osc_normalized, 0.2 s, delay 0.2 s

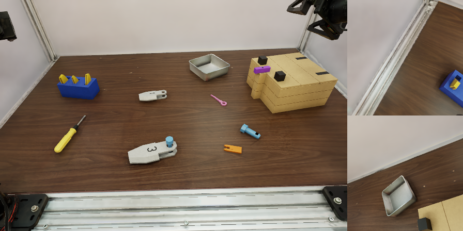R 393 -334 252, 83 37 -42, 8 -82 -57, 88. L 324 476 249, 63 36 -68, 46 -89 -4, 88. Camera -215 10 454, 75 1 -66, -1 -100 -3

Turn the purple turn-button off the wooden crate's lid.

[-0.026, 0.045, -0.083, 0.055, 0.267, -0.228, -1.00, 0.000, 0.000, 0.000, 0.000, 0.000, 0.000, -1.00]
